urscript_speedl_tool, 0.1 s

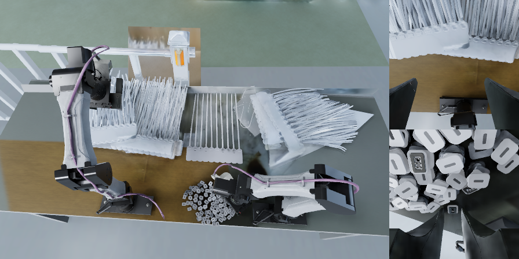R 188 956 168, 0 100 0, 80 0 60, 22. L -302 652 465, 1 87 48, 100 1 -4, 87. Camera 969, 1 87 49, 100 -1 0

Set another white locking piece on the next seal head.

speedl(in_tool([0.000, 0.010, 0.000, -0.03, 0.00, -0.03]), a=5) # right
rq_move(247) # right
speedl(in_tool([0.000, 0.000, 0.000, 0.00, 0.00, 0.00]), a=5) # left
rq_move(0) # left
